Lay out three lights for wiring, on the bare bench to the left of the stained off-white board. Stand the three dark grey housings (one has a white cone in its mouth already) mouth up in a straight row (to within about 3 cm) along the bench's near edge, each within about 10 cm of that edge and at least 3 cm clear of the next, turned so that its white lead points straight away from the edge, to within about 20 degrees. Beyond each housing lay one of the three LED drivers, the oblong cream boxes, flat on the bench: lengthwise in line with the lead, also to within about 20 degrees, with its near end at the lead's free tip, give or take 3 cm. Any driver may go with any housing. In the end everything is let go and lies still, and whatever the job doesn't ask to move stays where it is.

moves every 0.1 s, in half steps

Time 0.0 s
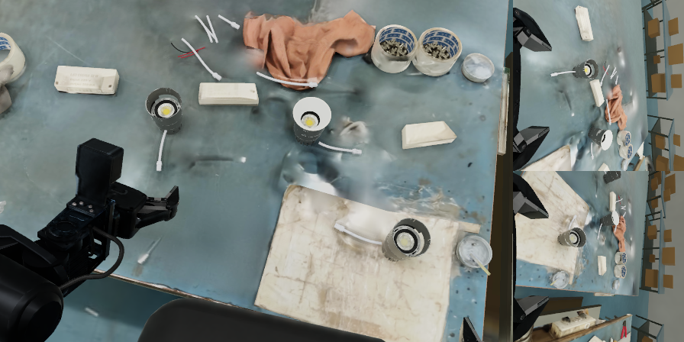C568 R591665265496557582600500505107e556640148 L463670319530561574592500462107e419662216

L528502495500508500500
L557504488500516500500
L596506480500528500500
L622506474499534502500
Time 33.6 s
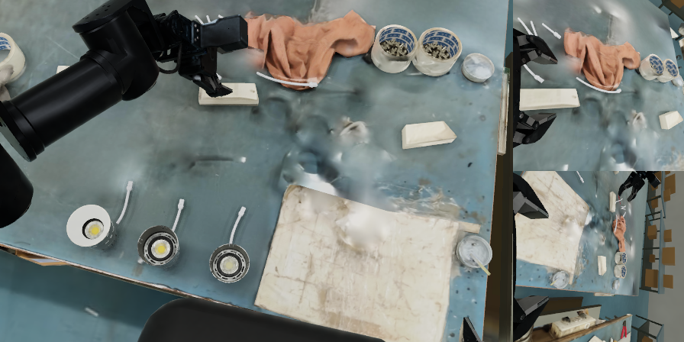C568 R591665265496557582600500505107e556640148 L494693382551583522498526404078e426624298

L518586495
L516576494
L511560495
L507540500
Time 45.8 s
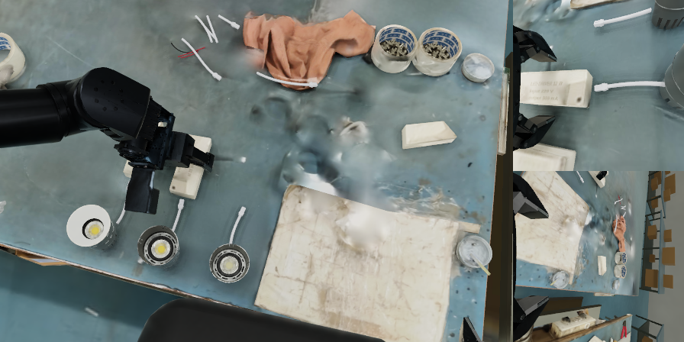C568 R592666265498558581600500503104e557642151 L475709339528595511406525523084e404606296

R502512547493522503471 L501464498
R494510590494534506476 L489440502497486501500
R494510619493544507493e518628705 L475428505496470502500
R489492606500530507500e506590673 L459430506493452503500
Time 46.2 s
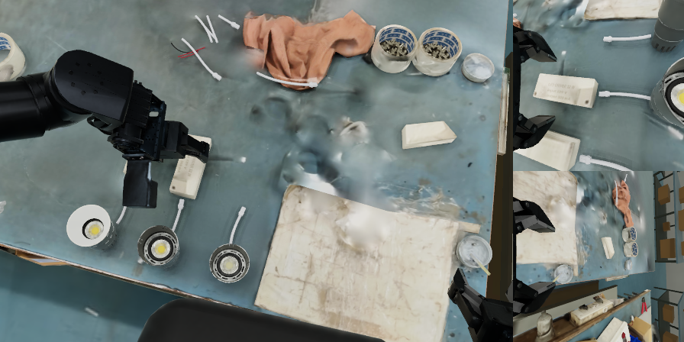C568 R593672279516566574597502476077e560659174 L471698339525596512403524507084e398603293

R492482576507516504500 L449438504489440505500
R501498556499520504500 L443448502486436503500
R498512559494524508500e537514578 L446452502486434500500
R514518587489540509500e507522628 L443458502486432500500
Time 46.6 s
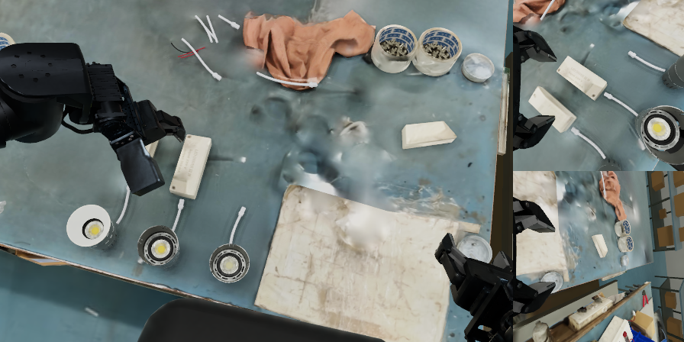C568 R592673290525567570593505463077e562664191 L460688340517598511411520459084e389600285

R512522617488552514500e468520669 L446458502487432498500
R497524648491560520500e471510668 L446460502486434495500
R484524663494562523500e484496656 L443460502487434494500e470500463
R478528654494556523500e500482635 L446462505490438493500e473502465
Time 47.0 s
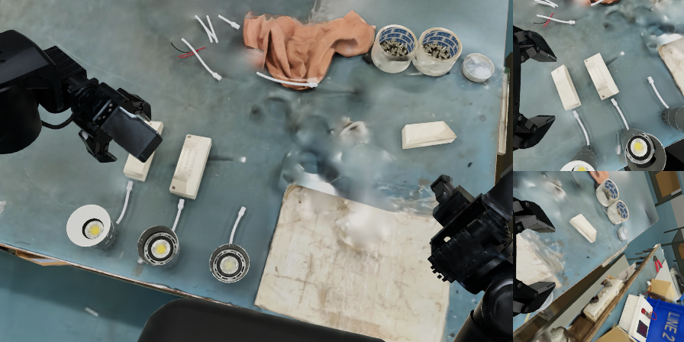C568 R594678314543575551568511427077e559665217 L448680340515599509442516420084e383599279

R481526639495548518500 L452468499488442492500
R489524630498548518500 L464476500492456494500
R488520632499548519500e519450619 L474480502496470495500
R491520624500546517500e524440618 L489488502499486497500
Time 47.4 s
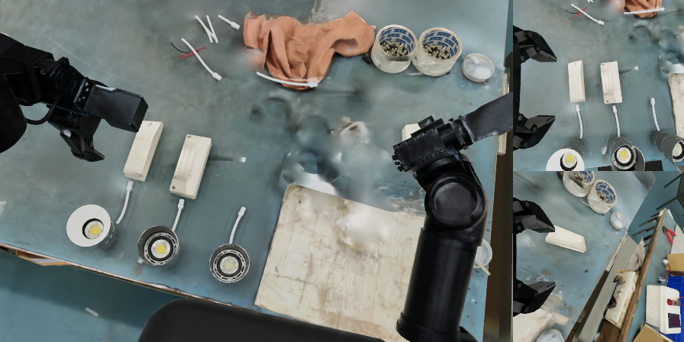C568 R593685340547582532535517408077e561658240 L442676340516598508467512406084e380598275

R496516616501542513500 L495494504
R500508589502532508500
R496500567503522507500
R497496537501510503500
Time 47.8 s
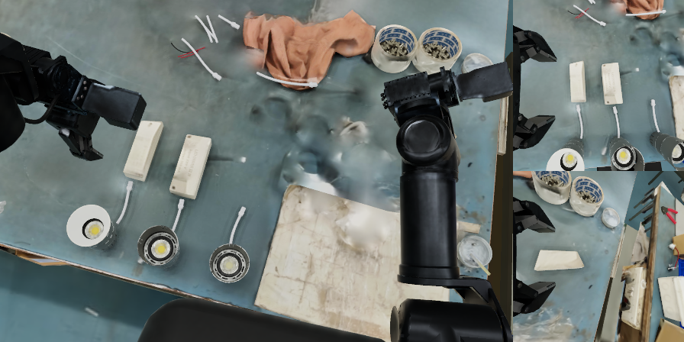C568 R593688355547585523513519403077e562647256 L442676340516598508468513406084e380598275

R497494515
R498496503
hold
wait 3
R503526502
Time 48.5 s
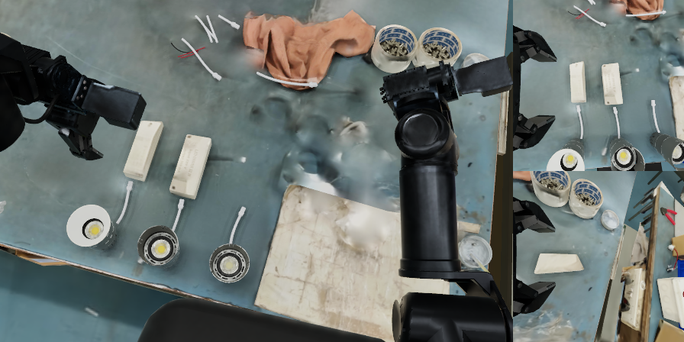C568 R593688356547585523513519403077e563645258 L442676340516598508468513406084e380598275

R511550505
R517572504
R518580505e515484513
R518570502e515482513
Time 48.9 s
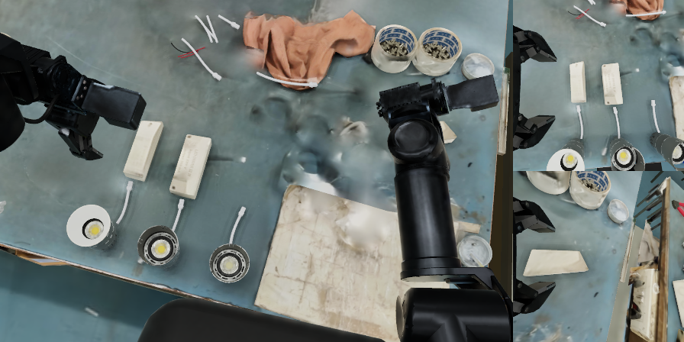C568 R595703357546586523513519403077e564643260 L442676340516598508468513406084e380598275

R524552500
R516532501
R509522501
R502510504500500500460
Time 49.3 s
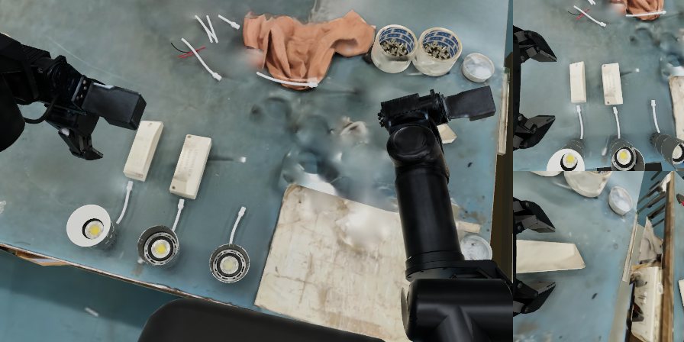C568 R598709357547585522513518403072e564640262 L442676340516598508468513406084e380598275

R501502503500500500460
R498498503502498501460
R497502501502500501460
R500500500500500500460
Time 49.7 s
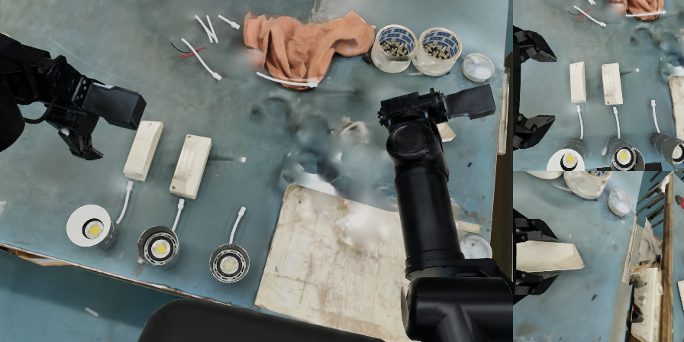C568 R598709358547585523513519403046e564640262 L442676340516598508468513406084e380598275

R500500500500500500460
R499498502500500500460
R501498503
hold
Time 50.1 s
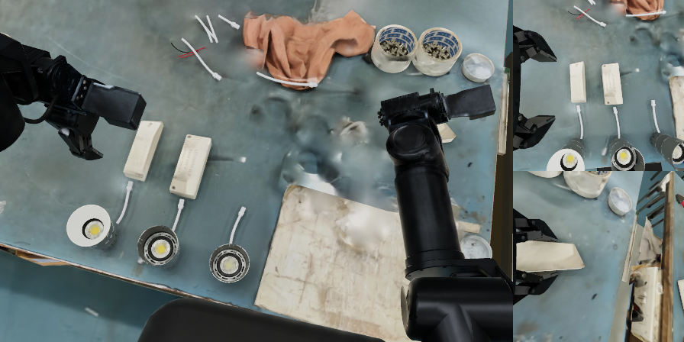C568 R598709357548585522512519403046e564640262 L442676340516598508468513406084e380598275

R501474503
R499450502
R503436502
R504438501
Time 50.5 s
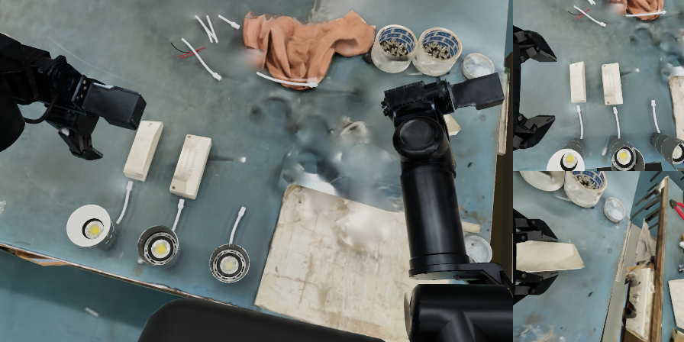C568 R597699357547585522513518403046e566642260 L442676340516598508468513406084e380598275

R506462502
R505486503e517498497
Re514498497
R508496498
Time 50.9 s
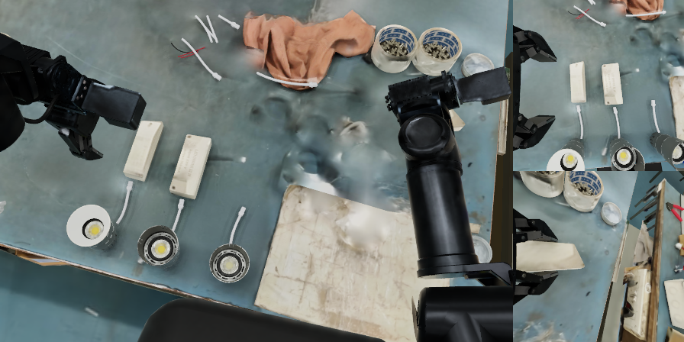C568 R597696358547585523513519403046e568642260 L442676340516598508468513406084e380598275

R504498501
R504498501
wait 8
R476500493500490500490
R451500486500482500490
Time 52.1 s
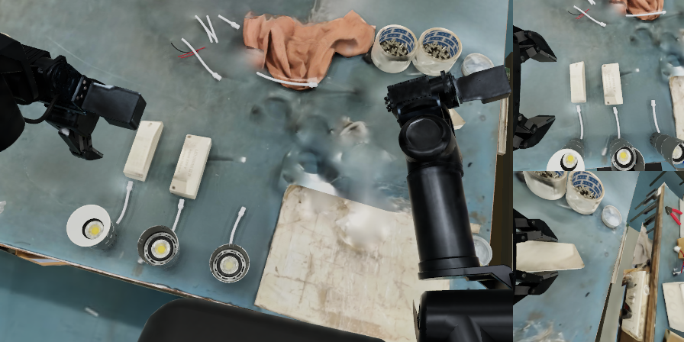C568 R595695357547585525517519403046e568644257 L442676340516598508468513406084e380598275

R414508473500470500490
R390512466500460500490
R377514460499456502490e512540443
R377512458497456501490e514530451
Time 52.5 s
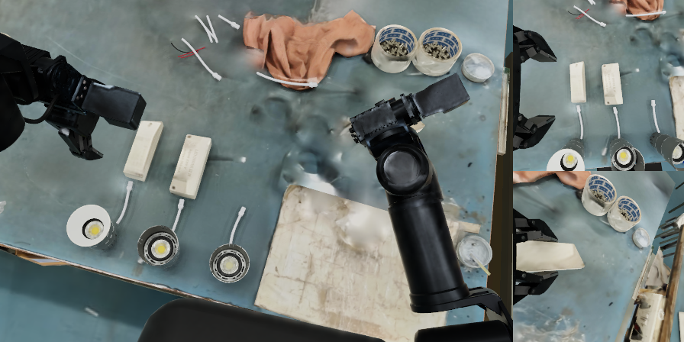C568 R576696353538585536538521410046e569651249 L442676340516598508468513406084e380598275

R378510459498454496490
R374510461498454499490
R374508461499456502490
R376506462499456502490
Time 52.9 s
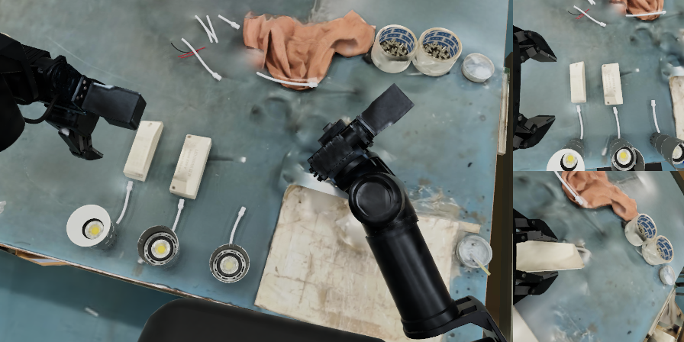C568 R548696345524585547568519430046e569656242 L442676340516598508468513406084e380598275

R373506462500456500490e502504489
R373508462500456500490e501500498
R377508465498454499490
R377510465500454500490
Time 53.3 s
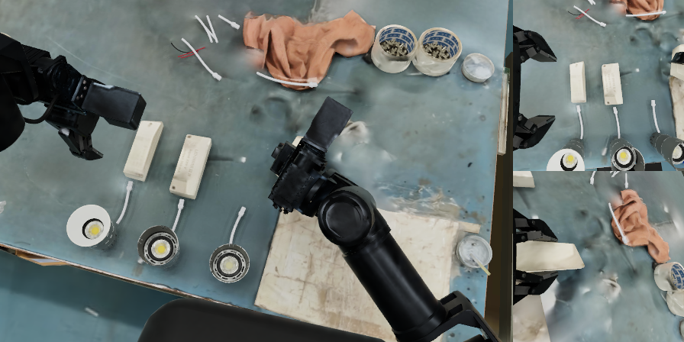C568 R524698337509585552587519454046e568656241 L442676340516598508468513406084e380598275

R383516469500458500490
R389526468500462500490
R427534480500474500490
R458540486500486500490e498494511
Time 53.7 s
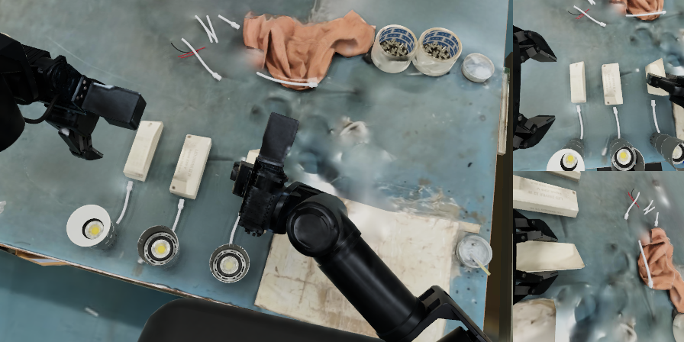C568 R505704332496585553595520475046e565656242 L442676340516598508468513406084e380598275

R486534495e507492512
R497528498
R502514501498500499532
R501506498498500499532
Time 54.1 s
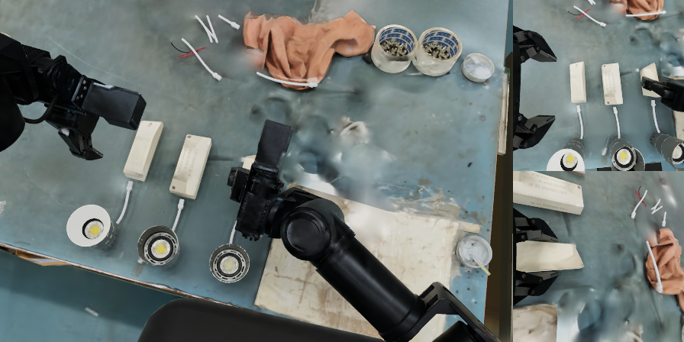C568 R504708332496585553595519476058e566655243 L442676340516598508468513406084e380598275

R500500500500500500528
R498500499499500502510e507494507
Re507494507
hold
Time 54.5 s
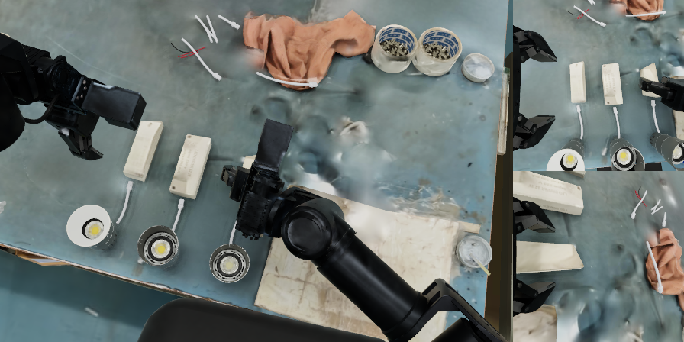C568 R504708332496585553595520476077e567655244 L442676340516598508468513406084e380598275

hold
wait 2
R500482500
R500462500
R521436490499498497500
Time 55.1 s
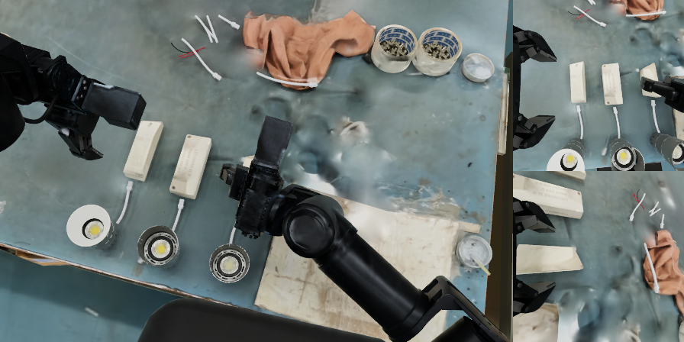C568 R504703331496586552595519477077e569654244 L442676340516598508468513406084e380598275

R541424479
R571422466501496496500
R589428451497492493500e592478475
R603436444496492492500e599472468
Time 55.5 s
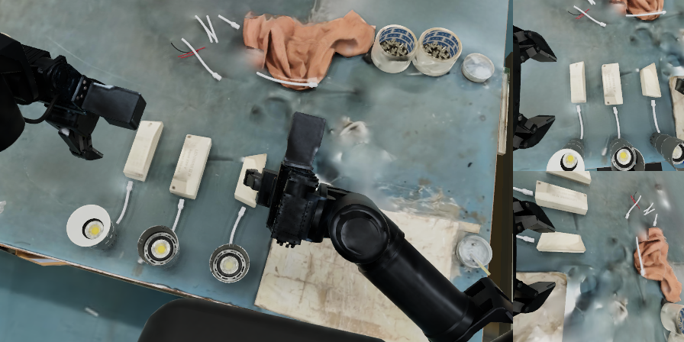C568 R518689322496587549597516481077e582651241 L442676340516598508468513406084e380598275

R609436446498494492500
R604442447498494492500
R596450447498494492500
R575462461500496493500
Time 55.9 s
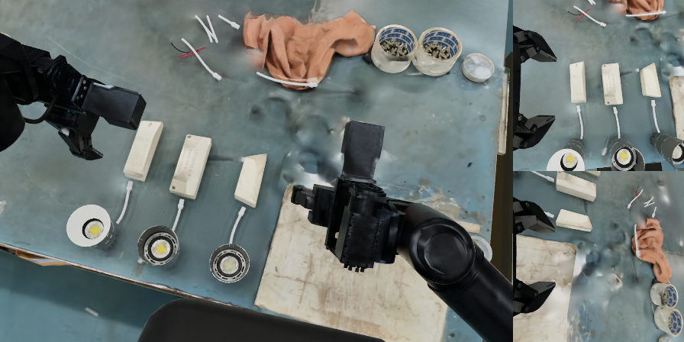C568 R536678311497588547598511486077e598644233 L442676340516598508468513406084e380598275

R557474473499498494500e563448482
R526488486e541462496
R516492498
R500498500
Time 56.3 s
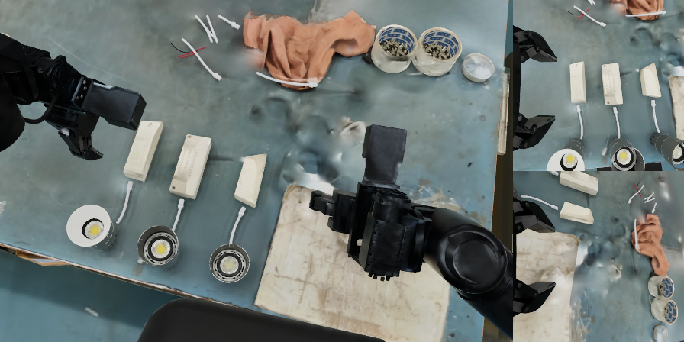C568 R541675309498589546599509486077e605639231 L442676340516598508468513406084e380598275

hold
hold
hold
hold
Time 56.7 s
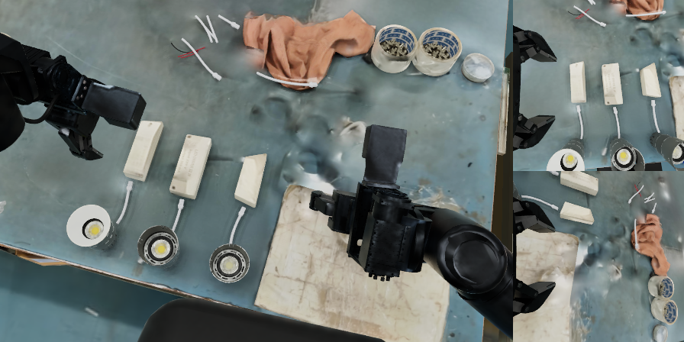C568 R541675309498589546599509486077e605639231 L442676340516598508468513406084e380598275

hold
hold
hold
hold
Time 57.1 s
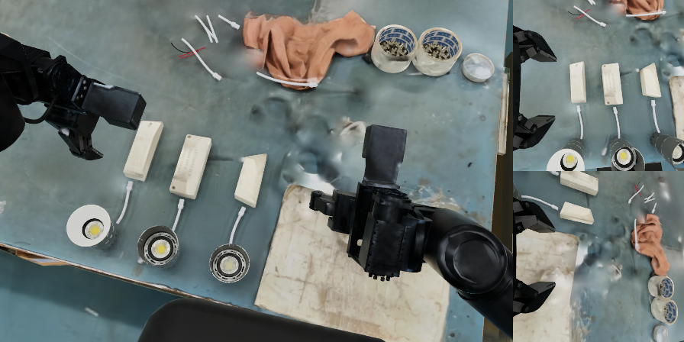C568 R541675309498589546599509486077e605639231 L442676340516598508468513406084e380598275

hold
hold
hold
hold
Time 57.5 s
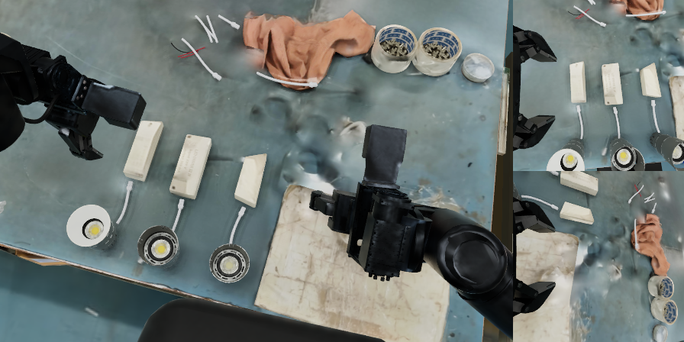C568 R541675309498589546599509486077e605639231 L442676340516598508468513406084e380598275

done
